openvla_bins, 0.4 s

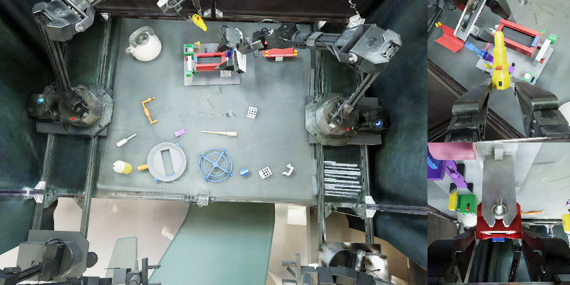R 11 -300 981, -83 15 53, 6 98 -19, 52. L -62 -424 911, 51 52 69, -79 59 13, 27. Camera 1016, 0 -18 -98

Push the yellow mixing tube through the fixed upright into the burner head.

128 128 128 128 128 128 42 127 128 128 130 127 125 0
